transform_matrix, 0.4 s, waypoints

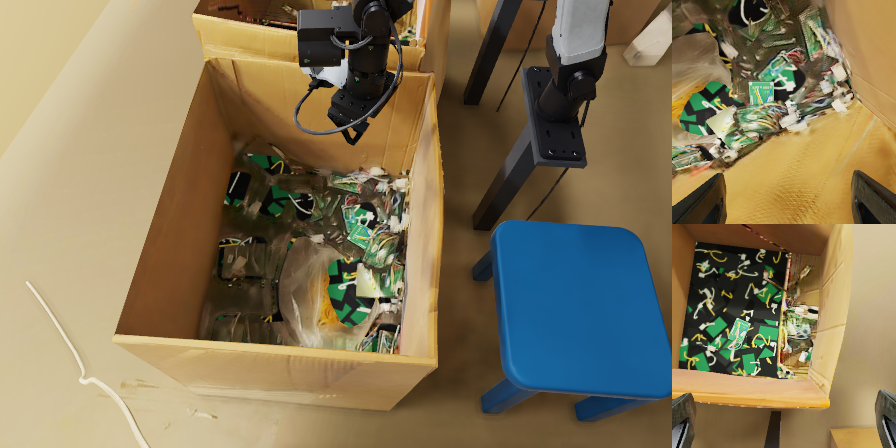R 275 -252 729, 46 2 -89, 0 -100 -2, 98. L 330 254 419, 1 1 -100, -47 -89 -1, 69. Camera 335 753 1014, 3 -45 -89, -100 -8 0
right matrix: 0.886 0.004 0.464 0.275 -0.004 -1.000 0.016 -0.252 0.464 -0.016 -0.885 0.729; gripper: 0.098
left matrix: 0.885 -0.465 0.013 0.330 -0.465 -0.885 0.010 0.254 0.007 -0.015 -1.000 0.419; gripper: 0.069

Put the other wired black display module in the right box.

right matrix: 0.885 0.005 0.465 0.275 -0.003 -1.000 0.016 -0.252 0.465 -0.016 -0.885 0.730
left matrix: 0.868 -0.497 -0.012 0.318 -0.497 -0.868 0.005 0.315 -0.013 0.001 -1.000 0.255; gripper: 0.068
